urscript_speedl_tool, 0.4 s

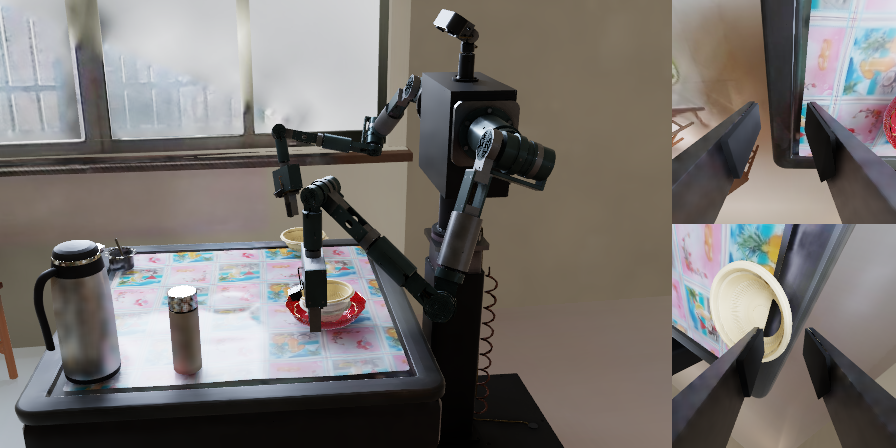R -148 788 2273, 16 92 -36, -41 39 82, 33. L -46 722 1362, 1 100 0, -10 0 100, 35. Camera 889, 0 34 94, 100 0 0

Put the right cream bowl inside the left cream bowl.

speedl(in_tool([0.000, -0.001, 0.019, 0.00, 0.00, 0.00]), a=5) # right
rq_move(150) # right
speedl(in_tool([0.000, 0.000, 0.000, 0.00, 0.00, 0.00]), a=5) # left
rq_move(141) # left
